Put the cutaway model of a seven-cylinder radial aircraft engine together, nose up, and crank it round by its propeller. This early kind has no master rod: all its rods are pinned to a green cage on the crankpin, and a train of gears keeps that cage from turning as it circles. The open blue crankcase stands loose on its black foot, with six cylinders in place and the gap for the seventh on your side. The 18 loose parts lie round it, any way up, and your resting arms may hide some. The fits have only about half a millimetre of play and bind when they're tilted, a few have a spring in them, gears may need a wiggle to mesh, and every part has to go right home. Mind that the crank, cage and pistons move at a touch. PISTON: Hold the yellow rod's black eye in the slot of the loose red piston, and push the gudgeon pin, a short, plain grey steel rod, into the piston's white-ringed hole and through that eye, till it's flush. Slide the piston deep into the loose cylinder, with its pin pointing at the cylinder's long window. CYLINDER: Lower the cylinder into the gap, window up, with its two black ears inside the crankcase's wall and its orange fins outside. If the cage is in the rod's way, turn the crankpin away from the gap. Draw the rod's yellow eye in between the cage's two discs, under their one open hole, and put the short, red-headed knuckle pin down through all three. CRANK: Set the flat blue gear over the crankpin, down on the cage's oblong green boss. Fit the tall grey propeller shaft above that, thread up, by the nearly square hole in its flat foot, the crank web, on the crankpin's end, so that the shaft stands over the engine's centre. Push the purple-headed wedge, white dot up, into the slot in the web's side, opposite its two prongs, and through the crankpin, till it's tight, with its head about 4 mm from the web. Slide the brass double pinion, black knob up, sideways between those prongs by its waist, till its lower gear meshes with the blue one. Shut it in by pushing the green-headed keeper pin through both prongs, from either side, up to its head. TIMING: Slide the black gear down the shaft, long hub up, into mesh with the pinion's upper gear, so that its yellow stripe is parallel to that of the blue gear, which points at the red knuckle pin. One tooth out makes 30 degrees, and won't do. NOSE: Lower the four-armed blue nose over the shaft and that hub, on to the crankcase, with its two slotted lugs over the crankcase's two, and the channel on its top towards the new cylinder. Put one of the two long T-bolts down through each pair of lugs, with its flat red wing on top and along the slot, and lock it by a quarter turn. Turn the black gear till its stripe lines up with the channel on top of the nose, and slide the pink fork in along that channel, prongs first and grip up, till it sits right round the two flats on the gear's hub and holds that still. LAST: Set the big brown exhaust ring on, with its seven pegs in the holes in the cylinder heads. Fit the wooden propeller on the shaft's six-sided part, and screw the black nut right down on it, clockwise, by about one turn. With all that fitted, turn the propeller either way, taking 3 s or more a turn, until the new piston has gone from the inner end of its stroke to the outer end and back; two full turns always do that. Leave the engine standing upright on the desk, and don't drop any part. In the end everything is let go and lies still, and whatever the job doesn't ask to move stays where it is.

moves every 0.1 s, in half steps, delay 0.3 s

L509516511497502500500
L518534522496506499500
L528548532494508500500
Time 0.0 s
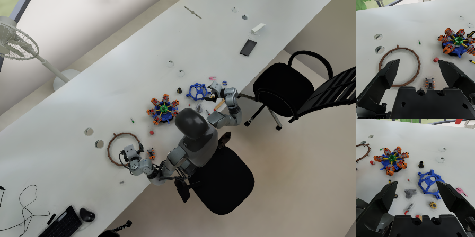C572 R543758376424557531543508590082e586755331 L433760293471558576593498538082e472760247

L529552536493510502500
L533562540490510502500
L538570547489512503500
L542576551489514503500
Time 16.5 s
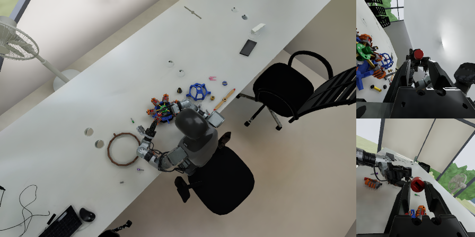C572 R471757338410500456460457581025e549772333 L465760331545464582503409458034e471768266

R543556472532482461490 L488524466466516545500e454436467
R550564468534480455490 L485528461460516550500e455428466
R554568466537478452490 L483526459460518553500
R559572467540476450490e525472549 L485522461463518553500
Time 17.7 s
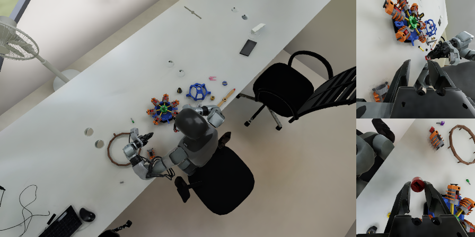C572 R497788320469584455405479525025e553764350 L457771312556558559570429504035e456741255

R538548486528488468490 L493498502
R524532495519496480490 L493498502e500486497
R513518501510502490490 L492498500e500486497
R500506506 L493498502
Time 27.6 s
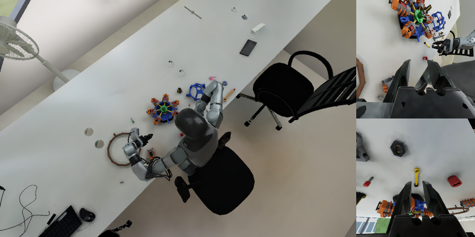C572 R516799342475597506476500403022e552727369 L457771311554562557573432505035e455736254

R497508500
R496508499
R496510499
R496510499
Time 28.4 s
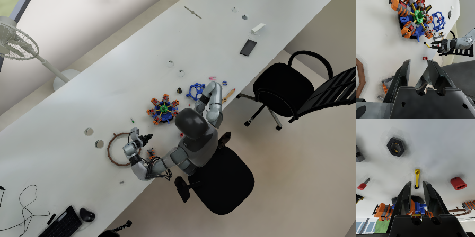C572 R515802343475597506476500403022e551729369 L457771311554562557573432505035e455736254

R496510499
R496510499
R496510499
R497508497
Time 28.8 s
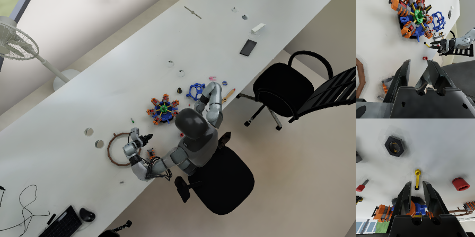C572 R515803343475597506475499403022e550730369 L457771311554562557573432505035e455736254

R497508497
R497508497
R497510497
R497510497
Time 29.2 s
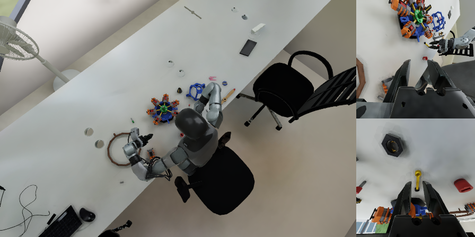C572 R514805343475597506475500403022e549731369 L457771311554562557573432505035e455736254

R497508497
R497508497
R497508497
R500510497
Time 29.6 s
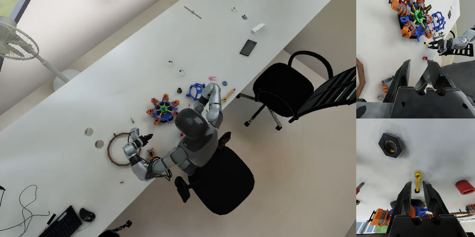C572 R514806343475597506475500403022e549732369 L457771311554562557573432505035e455736254

R500510497
R500500500
R500500500500500500500
R501498499
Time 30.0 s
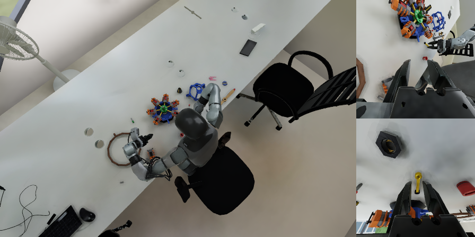C572 R513807343474596506475500403022e549733369 L457771311554562557573432505035e455736254

hold
hold
R500498497500500500485
R500498497500500500485
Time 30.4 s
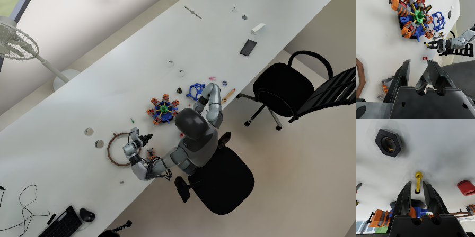C572 R513807343474596506475500403022e549733369 L457771311554562557573432505035e455736254

R500498497500500500486
R500498497499500501495
hold
hold
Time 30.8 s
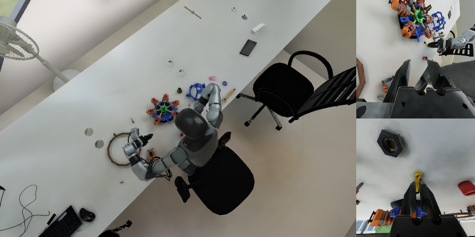C572 R513807343474596507475500403005e549733369 L457771311554562557573432505035e455736254

hold
hold
hold
hold
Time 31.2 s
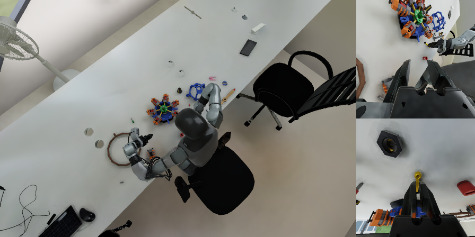C572 R514806343474596506475500403005e549731369 L457771311554562557573432505035e455736254

hold
R500476500
R499450499499502499496
R497436492487512496496
R501438479474520492496
R501446473464526491496
R499452472462528491496
R496458469457534490496
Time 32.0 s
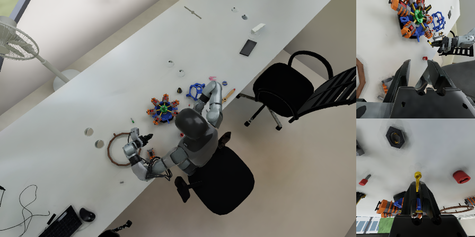C572 R513797343475597504469495405005e551726369 L457771311554562557573432505035e455736254

R494460469453540488496
R491466472450546488496
R489470473447548489496e521500495
R487474473446548490496e520508497
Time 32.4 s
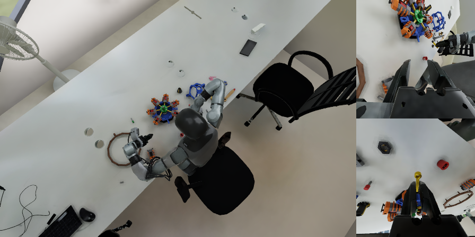C572 R513789338479597485451476416005e555720368 L457771311554562557573432505035e455736254

R484476474446550490496
R481480476446550490496
R484484476446550490496
R484488476446550490496
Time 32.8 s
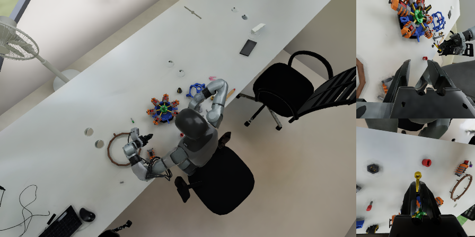C572 R512786333478590462428459444005e558720368 L457771311554562557573432505035e455736254

R487492476446550490496
R485496478446550490496
R485496478446550490496
R482498478446550490496
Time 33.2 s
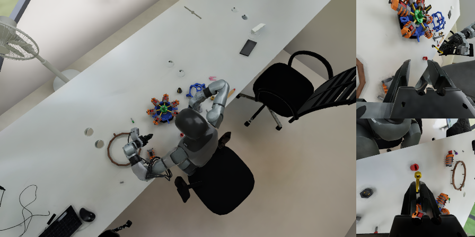C572 R510784329469576443414452482005e560722367 L457771311554562557573432505035e455736254

R482500478446550490496
R483502481446550490496
R483502481446550490496e517542491
R484502482447550489496e517546488
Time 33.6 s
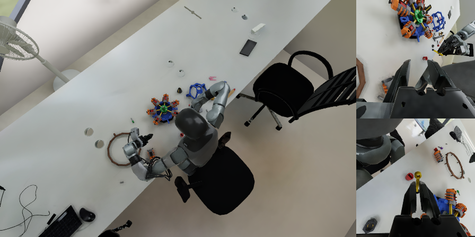C572 R508785324455559432412459523005e562727367 L457771311554562557573432505035e455736254

R480500484450550491496
R477500489457544495496
R483504489460538495496
R488506492464534494496
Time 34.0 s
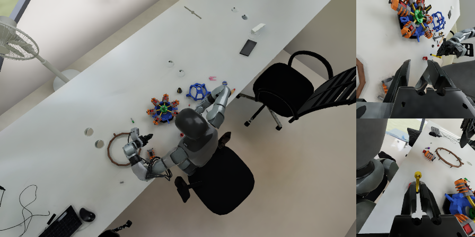C572 R507786320439541432421479558005e564735365 L457771311554562557573432505035e455736254

R490508490467532494496
R494504494479522496496
R496500499490510499496
hold
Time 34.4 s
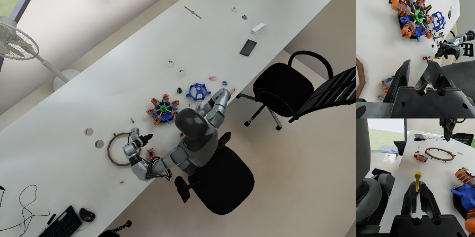C572 R505787317426530439435496576005e565740364 L457771311554562557573432505035e455736254

hold
hold
R500502500
R500506500497502500496
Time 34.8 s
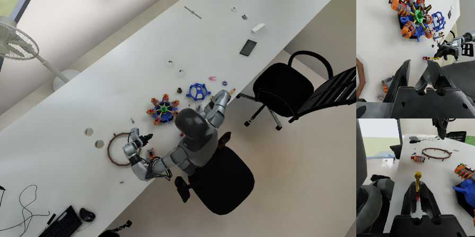C572 R504788317424528441439499579005e566742363 L457771311554562557573432505035e455736254

R501508499
R503508497
R503508497499502499496
R503510497
R501508496
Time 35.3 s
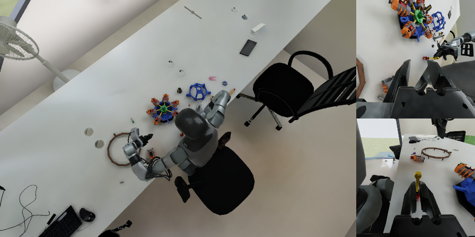C572 R504789317423528442440500580005e565743362 L457771311554562557573432505035e455736254

R501506496
R501502496
R503502497
R503500497
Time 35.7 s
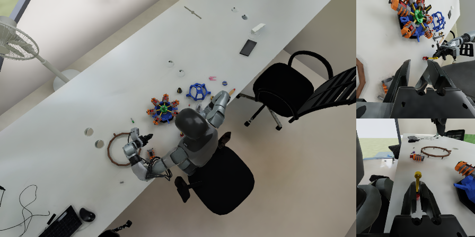C572 R504790317423528443440500580005e565744362 L457771311554562557573432505035e455736254

R503500497
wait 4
R500500497
R501500496
hold
hold
hold
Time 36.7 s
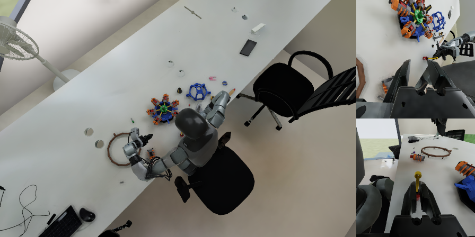C572 R505790317423527442440501580005e565744362 L457771311554562557573432505035e455736254

hold
R500502500501500501496
R500506500
R500508500
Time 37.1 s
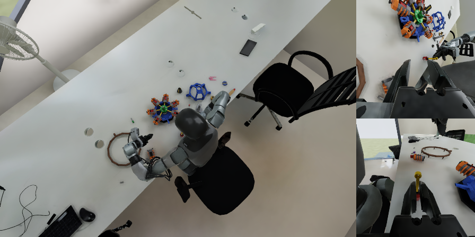C572 R505790317423528442440501580005e565744362 L457771311554562557573432505035e455736254

R499510504
R499508504
R499508504
R499508504503502500496
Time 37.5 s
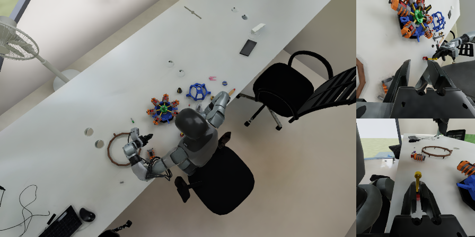C572 R505791316423528442440500580005e565745362 L457771311554562557573432505035e455736254

R497510503
R497510503
R499512504
R500510506
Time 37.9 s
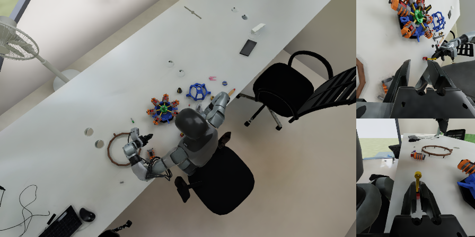C572 R505792316423528443441500580005e565746361 L457771311554562557573432505035e455736254

R499510504
R499504504
R499502504
R499500504
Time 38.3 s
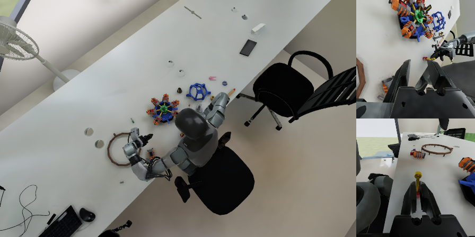C572 R505794316423529443441500581005e565747361 L457771311554562557573432505035e455736254

R499500504
R499500504
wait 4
R500502500500502500496
R501502499499504499496
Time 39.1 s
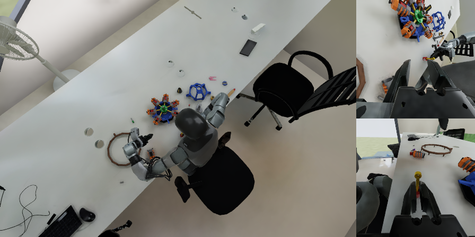C572 R505794317422528444441499581005e565748361 L457771311554562557573432505035e455736254

hold
hold
hold
hold
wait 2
